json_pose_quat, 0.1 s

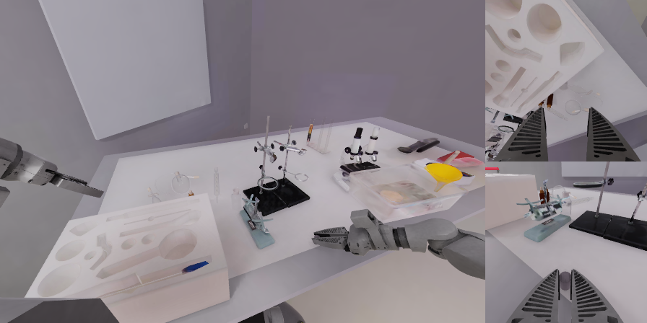R 253 -252 27, 44 71 -55, 85 -52 0, 21. L 224 476 281, 53 -31 -79, 50 87 0, 80. Base. Camera -235 23 636, 87 0 -50, 0 -100 0
{"right": {"position": [0.253, -0.252, 0.027], "rotation": [0.232, -0.768, -0.430, -0.415], "gripper": 0.021}, "left": {"position": [0.224, 0.476, 0.281], "rotation": [0.315, 0.245, 0.913, -0.083], "gripper": 0.080}, "base": [0.000, 0.000, 0.000]}

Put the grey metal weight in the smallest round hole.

{"right": {"position": [0.257, -0.250, 0.048], "rotation": [0.233, -0.766, -0.428, -0.419], "gripper": 0.015}}
